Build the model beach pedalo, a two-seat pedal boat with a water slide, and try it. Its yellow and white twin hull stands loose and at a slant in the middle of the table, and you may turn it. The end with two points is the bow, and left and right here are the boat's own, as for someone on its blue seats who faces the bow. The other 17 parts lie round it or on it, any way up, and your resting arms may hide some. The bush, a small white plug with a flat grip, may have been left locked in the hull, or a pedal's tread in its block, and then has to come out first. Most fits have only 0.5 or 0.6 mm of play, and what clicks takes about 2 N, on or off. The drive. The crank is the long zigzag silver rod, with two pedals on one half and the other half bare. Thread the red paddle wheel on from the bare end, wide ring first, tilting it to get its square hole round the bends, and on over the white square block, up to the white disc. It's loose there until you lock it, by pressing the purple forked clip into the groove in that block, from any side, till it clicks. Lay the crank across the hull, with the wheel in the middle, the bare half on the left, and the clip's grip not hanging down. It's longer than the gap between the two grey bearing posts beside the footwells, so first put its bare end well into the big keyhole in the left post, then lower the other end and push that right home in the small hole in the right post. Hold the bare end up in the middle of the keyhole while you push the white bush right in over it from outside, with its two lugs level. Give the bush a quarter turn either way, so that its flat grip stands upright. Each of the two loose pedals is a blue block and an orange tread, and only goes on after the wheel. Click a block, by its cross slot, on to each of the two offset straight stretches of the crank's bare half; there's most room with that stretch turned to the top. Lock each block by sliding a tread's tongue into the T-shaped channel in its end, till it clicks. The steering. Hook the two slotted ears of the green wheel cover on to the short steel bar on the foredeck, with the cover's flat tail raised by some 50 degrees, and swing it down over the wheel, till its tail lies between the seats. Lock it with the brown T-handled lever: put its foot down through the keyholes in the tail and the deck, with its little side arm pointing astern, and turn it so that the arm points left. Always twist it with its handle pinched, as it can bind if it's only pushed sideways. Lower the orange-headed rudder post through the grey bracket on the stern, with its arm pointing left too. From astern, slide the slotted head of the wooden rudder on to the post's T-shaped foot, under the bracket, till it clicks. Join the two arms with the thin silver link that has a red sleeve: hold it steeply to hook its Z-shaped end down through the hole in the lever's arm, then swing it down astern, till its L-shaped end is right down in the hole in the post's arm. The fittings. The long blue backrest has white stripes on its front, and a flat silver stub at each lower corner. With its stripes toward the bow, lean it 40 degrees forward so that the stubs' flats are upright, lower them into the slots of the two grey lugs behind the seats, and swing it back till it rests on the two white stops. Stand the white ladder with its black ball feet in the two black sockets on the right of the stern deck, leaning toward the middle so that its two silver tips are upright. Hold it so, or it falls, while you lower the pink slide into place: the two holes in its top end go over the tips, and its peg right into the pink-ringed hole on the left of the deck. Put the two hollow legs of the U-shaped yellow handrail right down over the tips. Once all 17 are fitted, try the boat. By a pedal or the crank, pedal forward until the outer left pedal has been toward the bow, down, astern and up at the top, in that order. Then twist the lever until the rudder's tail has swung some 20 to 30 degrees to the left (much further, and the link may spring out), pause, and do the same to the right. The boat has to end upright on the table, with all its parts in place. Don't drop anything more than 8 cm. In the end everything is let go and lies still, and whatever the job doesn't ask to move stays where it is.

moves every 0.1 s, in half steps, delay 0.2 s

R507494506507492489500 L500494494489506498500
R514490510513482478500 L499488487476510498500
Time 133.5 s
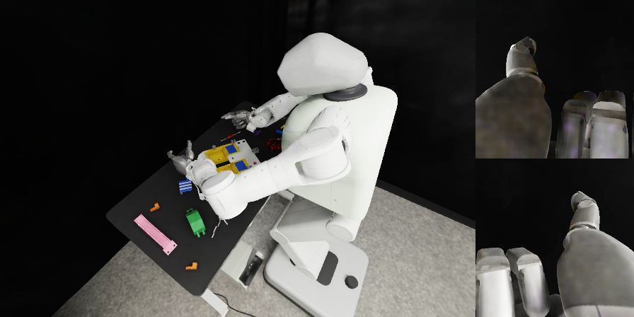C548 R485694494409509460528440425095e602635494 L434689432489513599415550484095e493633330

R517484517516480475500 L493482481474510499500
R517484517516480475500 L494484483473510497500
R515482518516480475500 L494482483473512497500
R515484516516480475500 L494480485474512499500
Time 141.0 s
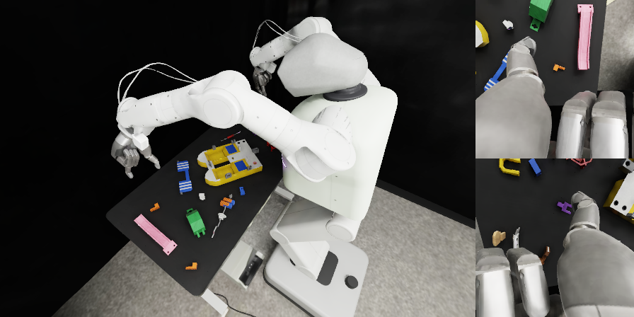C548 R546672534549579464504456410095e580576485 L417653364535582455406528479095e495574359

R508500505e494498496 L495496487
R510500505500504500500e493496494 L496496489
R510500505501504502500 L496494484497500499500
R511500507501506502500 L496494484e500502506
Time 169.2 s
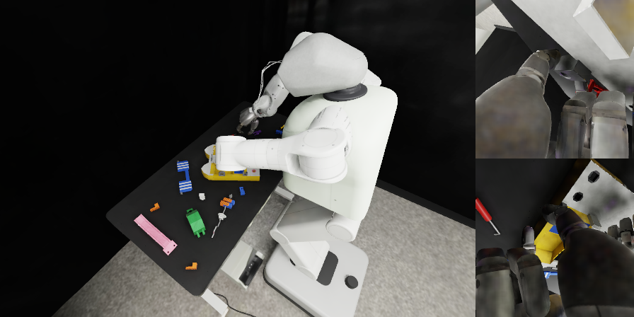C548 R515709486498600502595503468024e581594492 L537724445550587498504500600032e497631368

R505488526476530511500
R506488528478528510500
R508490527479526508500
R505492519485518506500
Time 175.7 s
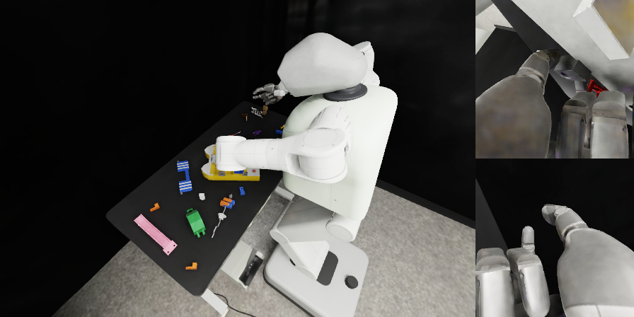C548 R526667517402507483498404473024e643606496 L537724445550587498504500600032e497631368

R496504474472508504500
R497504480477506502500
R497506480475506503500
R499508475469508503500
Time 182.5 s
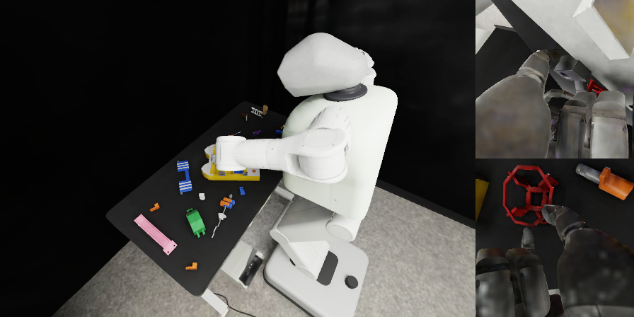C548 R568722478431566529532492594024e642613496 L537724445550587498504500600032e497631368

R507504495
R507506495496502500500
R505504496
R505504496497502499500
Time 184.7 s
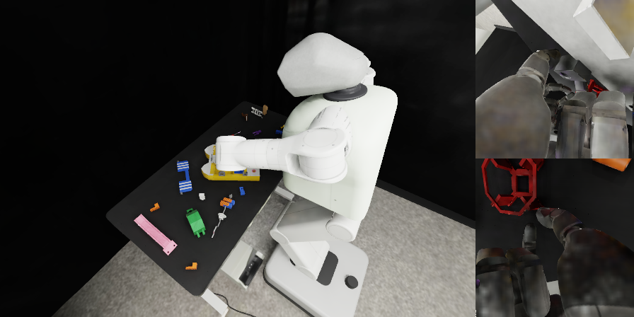C548 R571727476434571527537499593011e639615497 L537724445550587498504500600032e497631368

R491508504
R491506504
R493506503
R494506502e503510497
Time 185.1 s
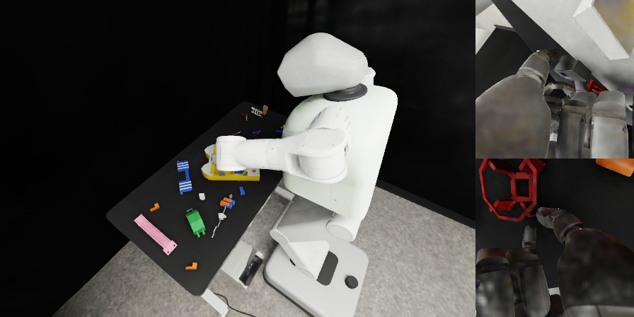C548 R569729477435571526537499593011e636617498 L537724445550587498504500600032e497631368

R494504502e507510495
R502506499
R496504501
R494504502
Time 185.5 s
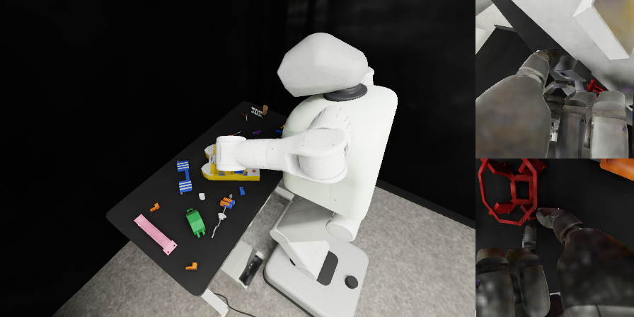C548 R568730477434571527537500593011e636618498 L537724445550587498504500600032e497631368

R494506502
R496506501
R494504502
R494504502
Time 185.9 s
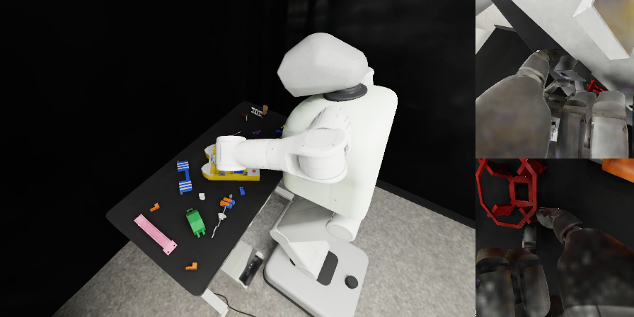C548 R567731477434571526537499593011e635619498 L537724445550587498504500600032e497631368

R494504502e507510495
R494504502e509510495
R504506499
R500504500
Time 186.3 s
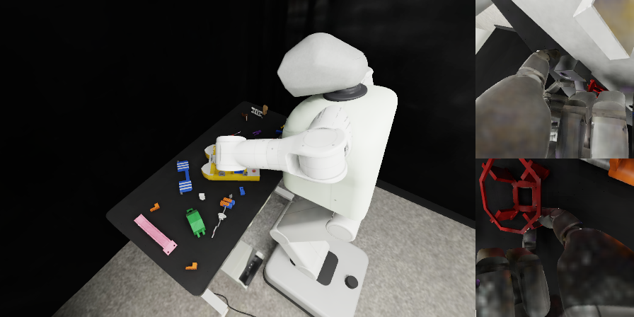C548 R566732478434571527537500593011e635620498 L537724445550587498504500600032e497631368

R500504500
hold
hold
hold
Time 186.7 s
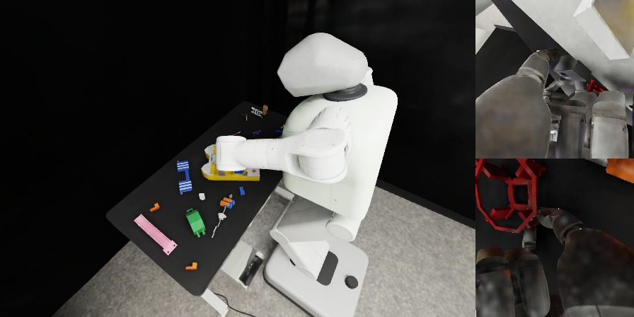C548 R566732478435571526537500593011e635621498 L537724445550587498504500600032e497631368

hold
R498500501500498500489
R498500501498498501489
hold
hold
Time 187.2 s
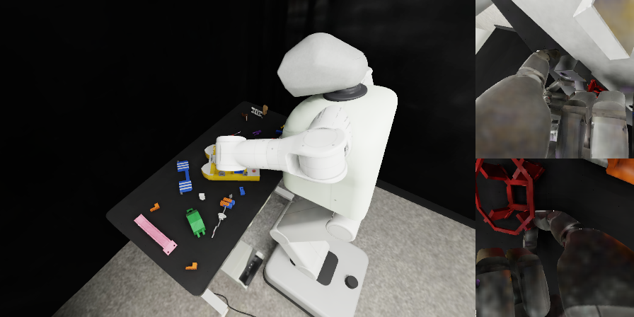C548 R566732478434571526536500593001e635621498 L537724445550587498504500600032e497631368

hold
R500496500
R500494500
R500486500
R500482500
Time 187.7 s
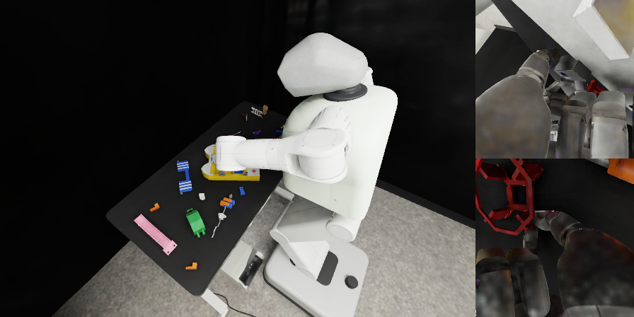C548 R566732478434571526536500593001e635620498 L537724445550587498504500600032e497631368

R501476502
R501472502
R499482503
R499496503
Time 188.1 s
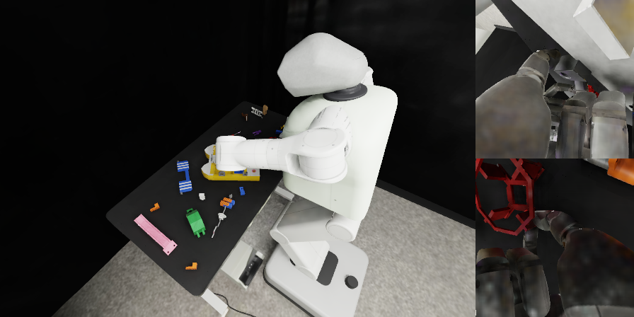C548 R566728477434571525536500593001e638618497 L537724445550587498504500600033e497631368

hold
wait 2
R499492509506496498500
R499486520512490493500
R497484527514488492500
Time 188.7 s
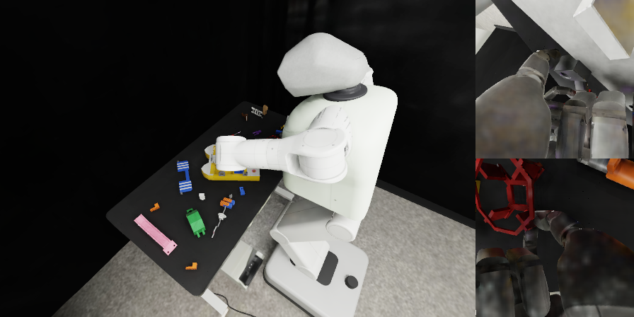C548 R566726478434571526535498594001e639617497 L537724445550587498504500600033e497631368

R496486523512490493500
R498486522512490493500
R498486524514488492500
R497486527516488492500
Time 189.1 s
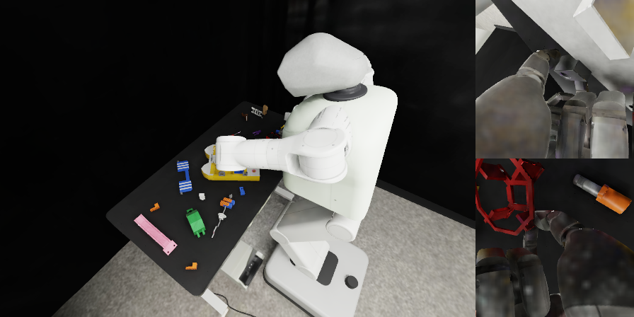C548 R566723483436572527527487596001e641615497 L537724445550587498504500600033e497631368

R498488522512490493500
R498488522512490493500
R497488525514488492500
R497488527514486492500
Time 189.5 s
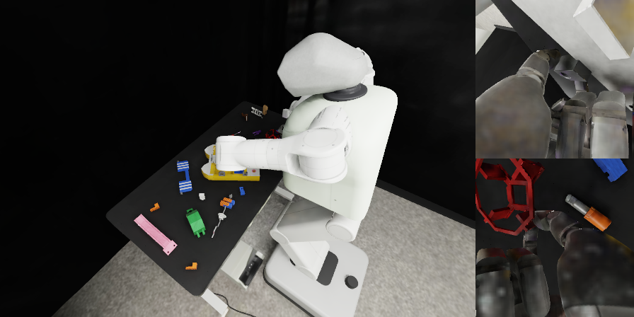C548 R566721488438573530518476595001e642613496 L537724445550587498504500600033e497631368

R497490520512490493500
R498492522512490493500
R497492525514488491500
R497490527515486490500
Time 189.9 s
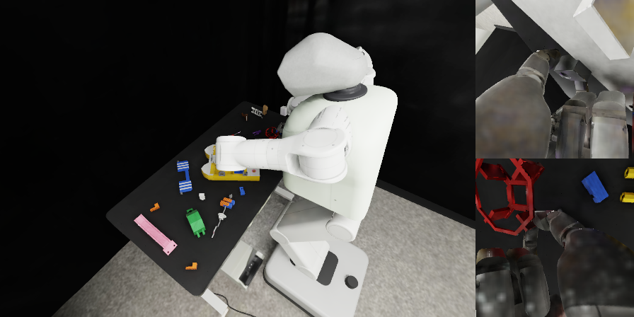C548 R565719493440573532508466594001e642612497 L537724445550587498504500600033e497631368

R496492519511490494500
R497494520511490496500
R497494527514488492500
R498492529515488490500
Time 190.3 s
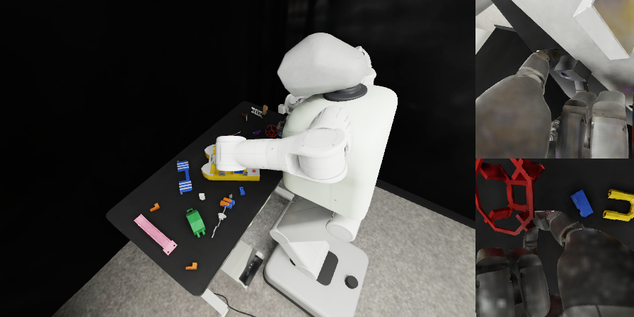C548 R565717497441574533499458591001e641612497 L537724445550587498504500600033e497631368

R496494519511490494500
R496494519511490494500
R498494524516488492500
R498492529518486491500
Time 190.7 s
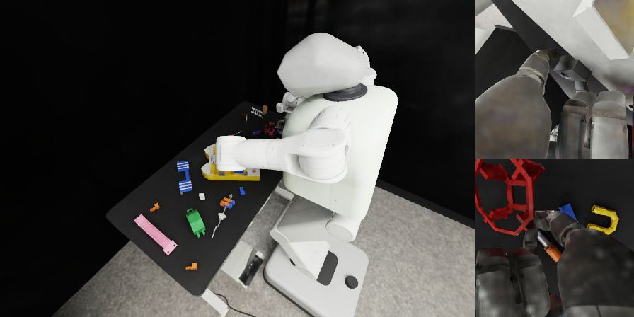C548 R564716502443574535489450586001e639612498 L537724445550587498504500600033e497631368

R498496518511490494500
R496496519511490494500
R497494527514488492500
R496492529516486492500
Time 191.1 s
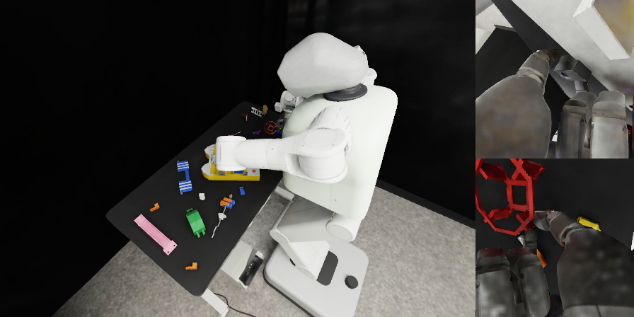C548 R564715507444573538478442578001e638612498 L537724445550587498504500600033e497631368

R498494518511490494500
R498496518511490494500
R497494527515488490500
R497494527515488490500e475486507
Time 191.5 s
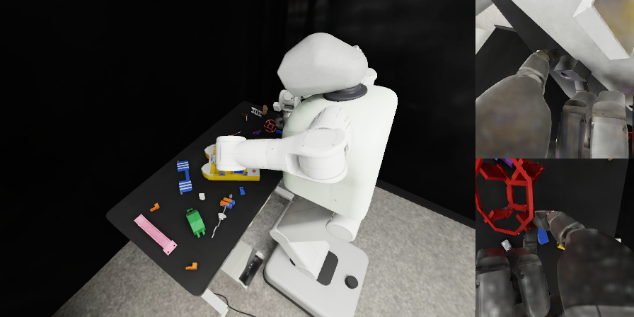C548 R564714511444572540469437571001e636612499 L537724445550587498504500600033e497631368

R498496518511490494500e479484508
R490490523513490495500
R497494525514488492500
R497494527516486492500
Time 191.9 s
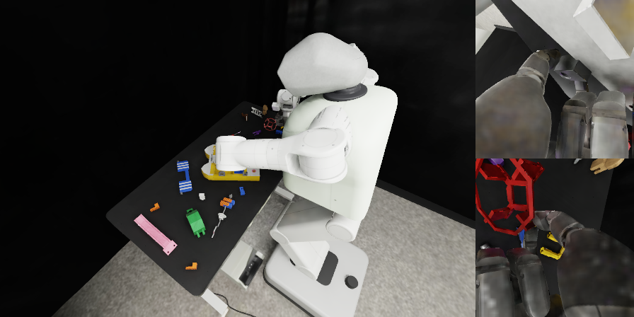C548 R563712517445572544459432560000e632610500 L537724445550587498504500600033e497631368

R499496520511490494500
R499498520511490494500e472480506
R499498526514488491500e464476507
R489490532518486491500
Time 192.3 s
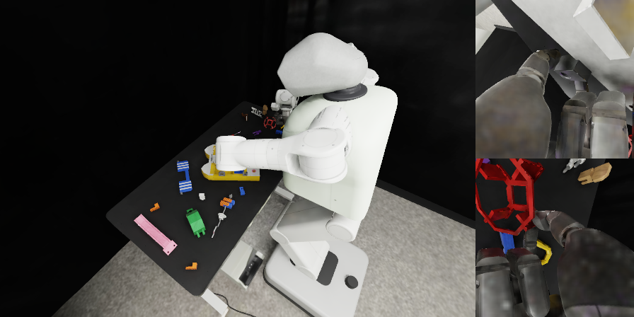C548 R564713521446571545450430550000e629609501 L537724445550587498504500600033e497631368

R496496519512490493500
R498500518511490494500
R498500524514488492500e465480505
R499500526516488492500e456476504
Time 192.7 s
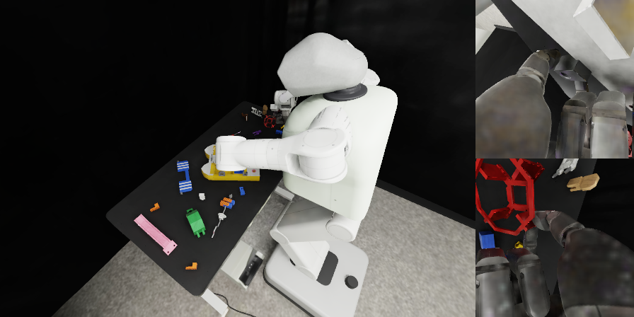C548 R563711526445569548442428538000e624606502 L537724445550587498504500600033e497631368

R491494523511490496500
R496500517509490495500
R498502518511490494500
R498502518511492494500e457480499
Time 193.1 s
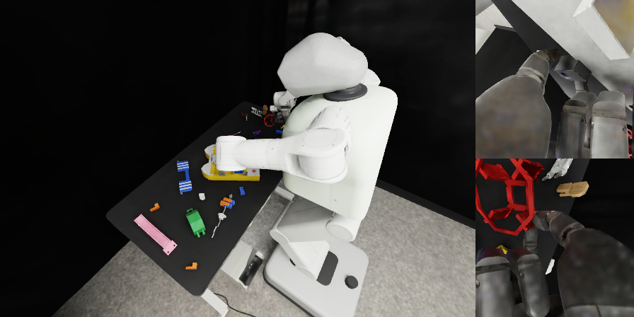C548 R562711530445567550437428528000e618603502 L537724445550587498504500600033e497631368

R499502515511492494500e450474498
R491496516509492495500
R498500511507494495500
R499504509506496498500
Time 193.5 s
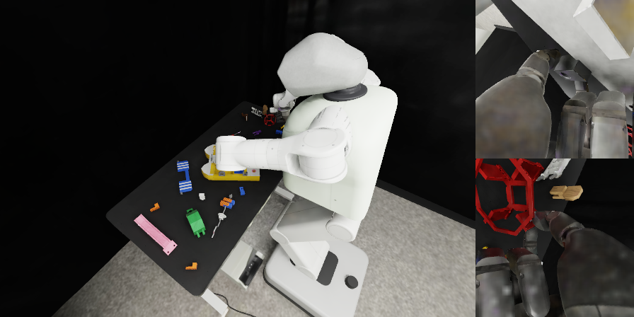C548 R562712534445566551432429518000e611601502 L537724445550587498504500600033e497631368

R500508506504496499500e457486495
R500508506e448480492
R494502507504496499500
R498506505
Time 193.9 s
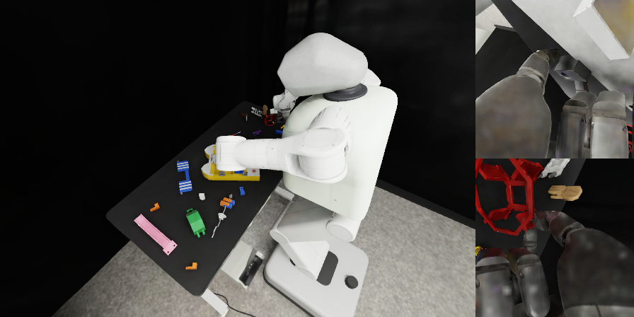C548 R562713536445565551430430514000e605600501 L537724445550587498504500600033e497631368

R500508504504498499500e465494492
R500506504e458490490
R495502504502498499500
R500504504501498497500
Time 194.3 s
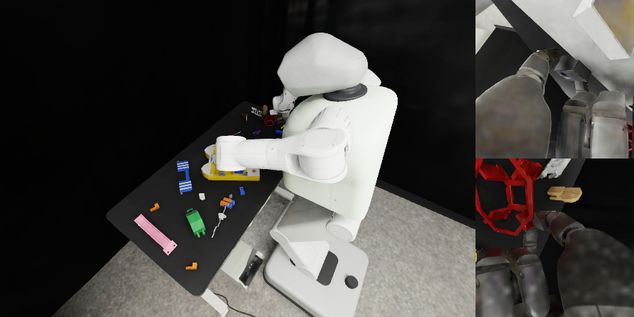C548 R562714536444565552429430512000e600599500 L537724445550587498504500600033e497631368

R500506504503498497500
R500506504e469498491
R499506503502498499500e463496488
R497504503
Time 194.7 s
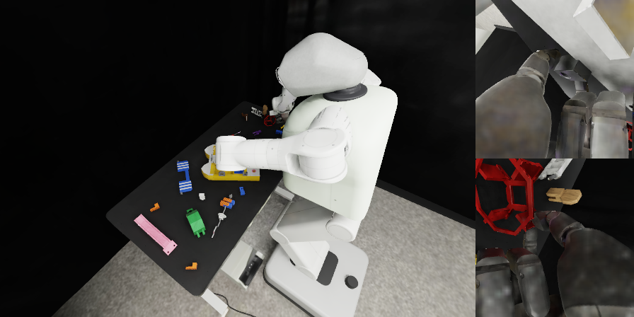C548 R562715537445565552428431510000e596599499 L537724445550587498504500600033e497631368

R500506504502498499500
R500506504504498499500
Re472498489
Re475494490
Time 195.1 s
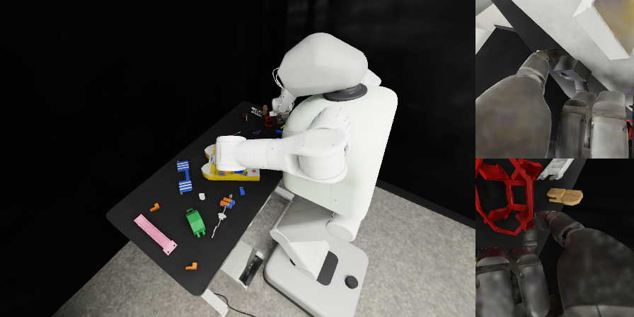C548 R562717538444564553427432507000e591598498 L537724445550587498504500600033e497631368

hold
hold
hold
hold
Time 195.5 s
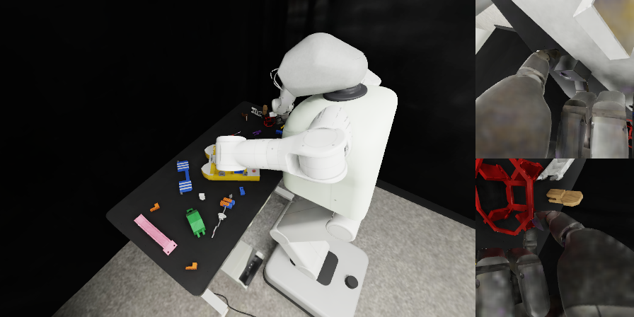C548 R562717538444564553427431507000e588598497 L537724445550587498504500600033e497631368

hold
R500502500
R500506500
R502508499497500499500
R500508500e479500491
Re477498490
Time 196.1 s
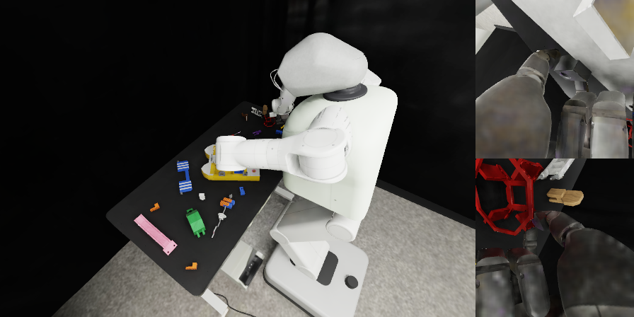C548 R562718538445565552427432507000e587599496 L537724445550587498504500600033e497631368

R497504499
R500506500498500501500
R500506500
R500506500e484502491
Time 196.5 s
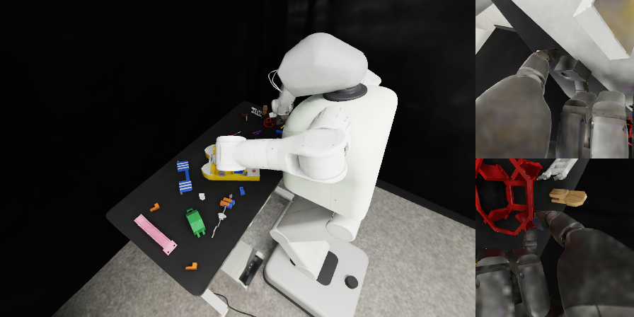C548 R562719538445565552427432508000e584599495 L537724445550587498504500600033e497631368

R500506500e479502491
hold
hold
hold
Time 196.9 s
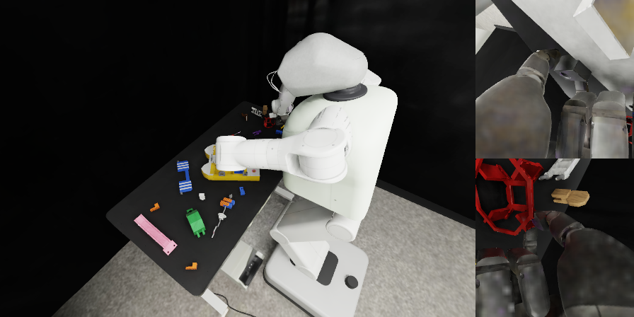C548 R562720538444565552427432508000e583600494 L537724445550587498504500600033e497631368

hold
R499500498497500499514
R499500498497500499509
R500500500500500500505
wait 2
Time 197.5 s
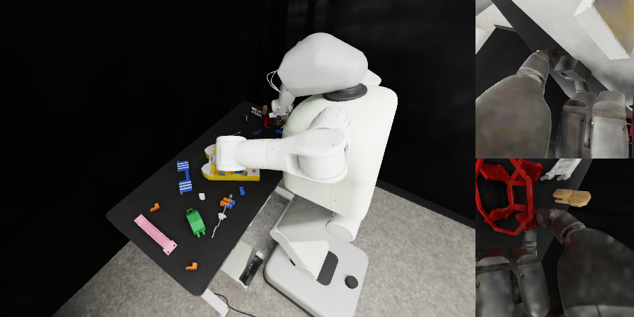C548 R562720538445566551427432508008e583599494 L537724445550587498504500600033e497631368

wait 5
R506490500502496499500
R515480499504494499500
R517476500504492500500
R515476499503492501500
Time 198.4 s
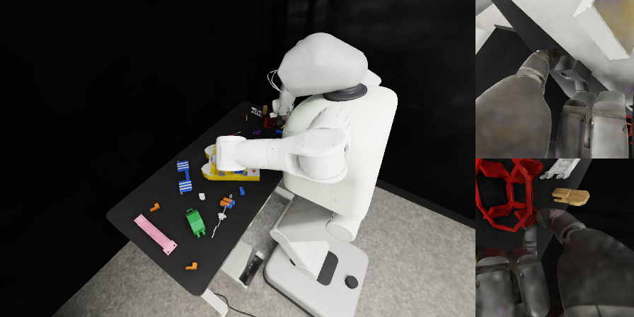C548 R563718538444565551427432506008e583598494 L537724445550587498504500600033e497631368

R515478501504494499500e493476494
R509486501e486486490
R502486499508482499500
R503484501512468498500
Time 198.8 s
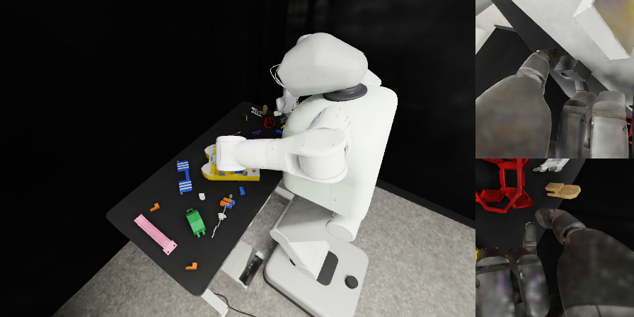C548 R566714538442565550426433501008e583594494 L537724445550587498504500600033e497631368

R503484501514466497540
R502486499514466497540
R502490499513464495525e470508483
R502492499515464494507e466514483
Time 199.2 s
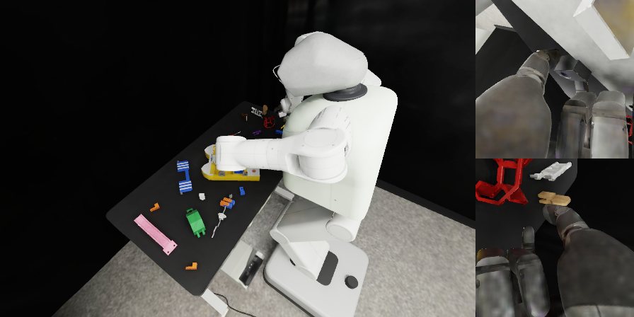C548 R567711538432562540427435477042e581593492 L537724445550587498504500600033e497631368

R499494498516464496500
R502498499514466497500
R502500499514464497500
R503500501514464497500
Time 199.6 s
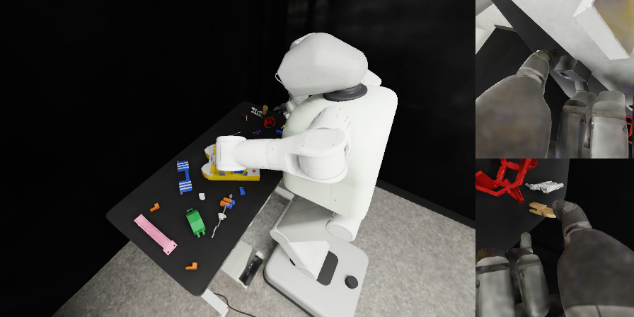C548 R567709538425560528435442452048e572600485 L537724445550587498504500600033e497631368

R491502493515460494500
R492504490515460494500e435658368
R492510486512460493500e488648395
R499508492507478495500
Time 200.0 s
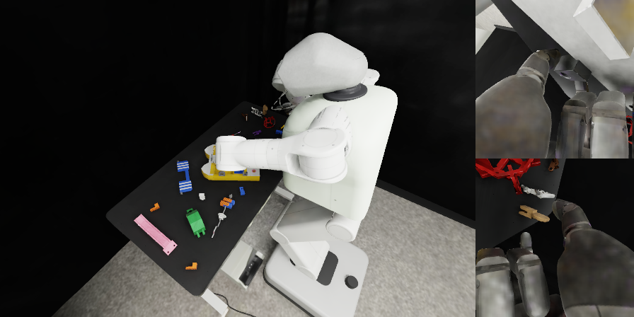C548 R568708539421559515449450430048e556620467 L537724445550587498504500600033e497631368

R498508490499494498500
hold
hold
hold
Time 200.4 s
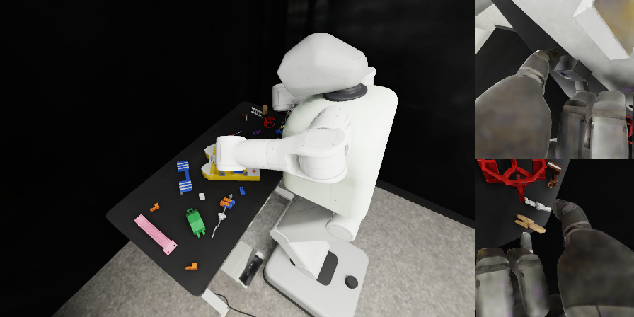C548 R568709538421561509455453424048e555634457 L537724445550587498504500600033e497631368

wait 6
Re501498502
hold
hold
hold
hold
L492490497
L487480494
L485476493500496500500
L485476493
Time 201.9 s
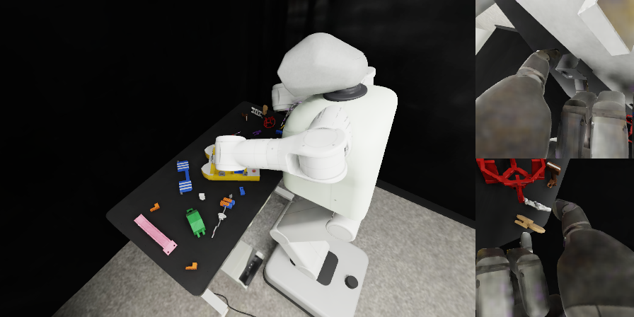C548 R568709538421561509455453424048e555634457 L535722445550587498504500600033e496629367

L482478492
L485476493500498500500
L485476493
L488484496500498500500
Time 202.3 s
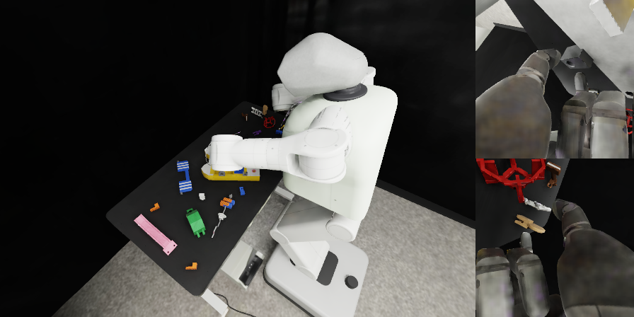C548 R568709538421561509455453424048e555634457 L533717443550587499502500600033e494626364

L488492490500496500500
L484494480498494501500
L481494477500492500500
L481494479500492500500
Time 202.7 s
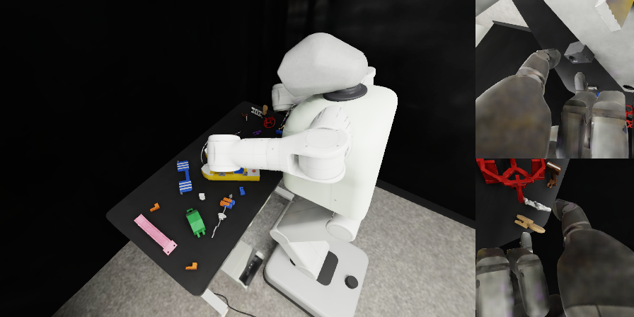C548 R568709538421561509455453424048e555634457 L530714441550587500499500600033e491623360

L481494479501494502500
L480492480501494502500
L479494478500492500500
L481494479500492500500
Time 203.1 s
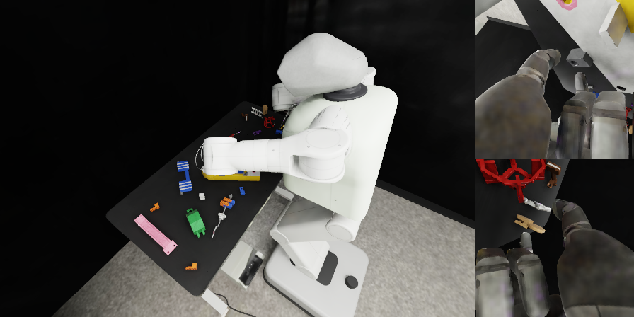C548 R568709538421561509455453424048e555634457 L526713436550587503495500600033e489621355

L481494479500494500500
L481494479500494500500
L481494477500494500500
L481494477500494500500
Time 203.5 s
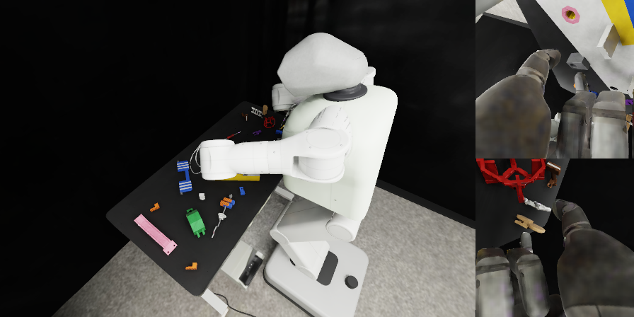C548 R568709538421561509455453424048e555634457 L523712432550587505490500599033e488619349

L481494479500492500500
L480494480501492502500
L480494480501494502500
L481494479500494500500
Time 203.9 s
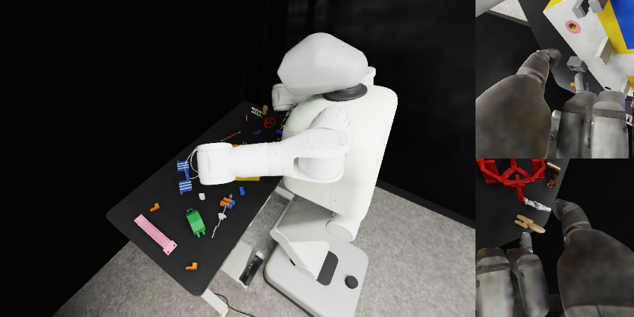C548 R568709538421561509455453424048e555634457 L519711427549587508485500599033e487617344

L483494479500494500500
L481494479500494500500
L481494479500492500500
L481492477500492500500
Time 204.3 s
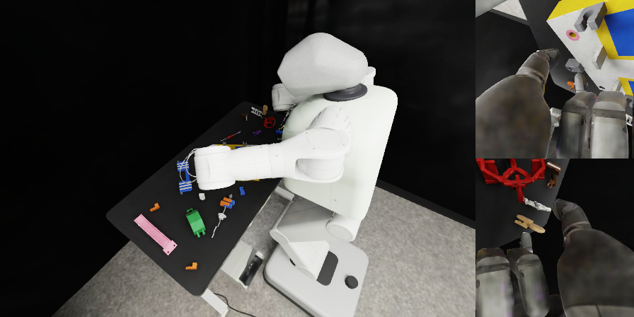C548 R568709538421561509455453424048e555634457 L515709423549587510480500598033e487615339

L481492477500494500500
L481494479500494500500
L481494479500494500500
L481494479500494500500
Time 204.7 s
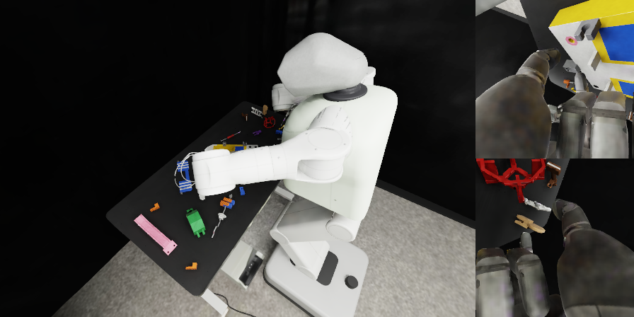C548 R568709538421561509455453424048e555634457 L512708418548587512476500597033e487614334

L481494479503492501500
L481494479503492501500
L481494477500494500500
L481494479500494500500
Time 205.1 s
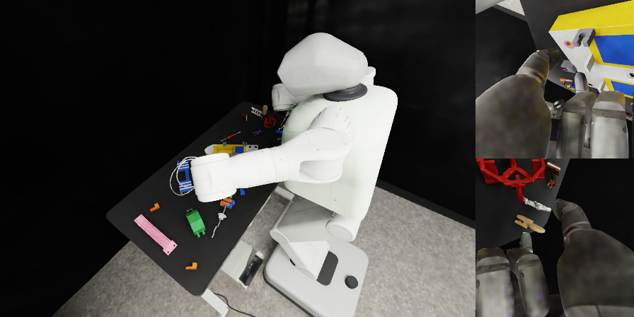C548 R568709538421561509455453424048e555634457 L508707414548587515471500596033e487612329

L483494479500494500500
L483494479500494500500
L481494479500494500500
L481494479500494500500
